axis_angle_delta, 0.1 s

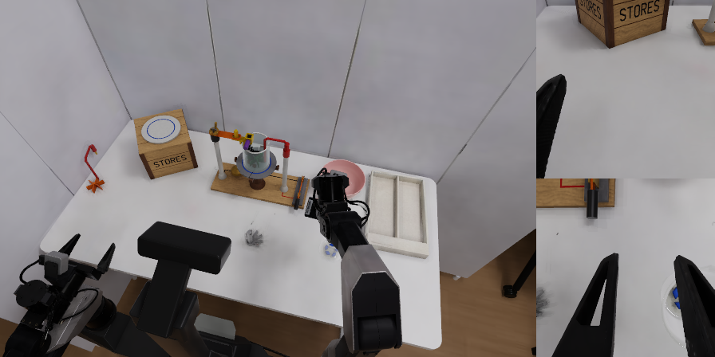R 359 -231 187, 65 9 -76, 0 -99 -11, 32. L 124 331 165, 100 -1 -3, -1 -100 -2, 98. Camera -138 -195 965, 57 14 -81, 24 -97 0

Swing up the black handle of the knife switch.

right position: 3.2 3.3 -5.1; rotation: -0.31 0.95 0.07 7.9; gripper: 3.2
